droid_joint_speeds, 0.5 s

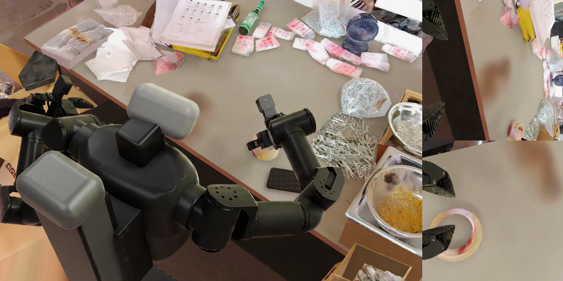R joints -66 -33 68 -91 -53 61 16, 539 -37 76, 26 46 -85, 86 -50 0, 44. L joints 32 8 60 -140 0 46 -78, 272 440 162, 75 -33 -58, -39 -92 1, 92. Camera -513 -576 1517, 52 37 -77, 58 -82 0

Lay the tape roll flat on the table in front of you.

[0.02, 0.08, 0.04, 0.12, 0.06, -0.07, 0.01, 0.51, 0.00, 0.00, 0.00, 0.00, 0.00, 0.00, 0.00, 0.00]
